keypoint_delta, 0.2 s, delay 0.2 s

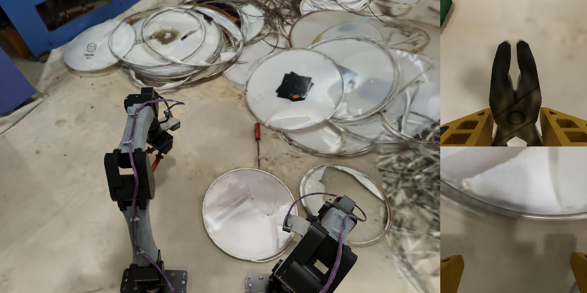R 288 914 244, -14 99 4, 41 2 91, 93. L -206 809 548, 7 100 6, 80 -2 -59, 36. Camera 945, 1 83 56, 100 -1 0

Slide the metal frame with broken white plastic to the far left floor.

R502497503501503505500498505 L498493497469502524527500481
